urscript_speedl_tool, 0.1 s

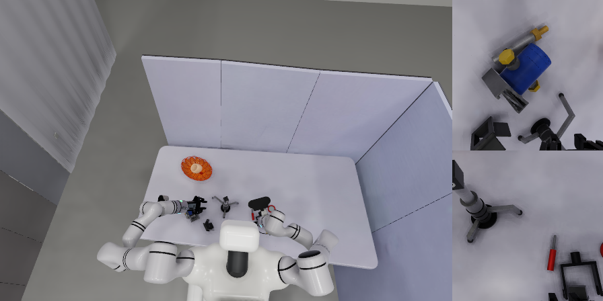R 181 1324 363, -8 97 24, 96 1 28, 18. L -85 1296 443, 62 72 30, 13 -47 87, 25. Camera 1399, 2 86 50, 100 -2 0

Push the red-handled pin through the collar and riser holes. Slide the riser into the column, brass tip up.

speedl(in_tool([0.000, 0.000, 0.000, 0.00, 0.00, 0.00]), a=5) # right
rq_move(179) # right
speedl(in_tool([0.052, -0.025, -0.025, 0.33, 0.30, 0.64]), a=5) # left
rq_move(152) # left
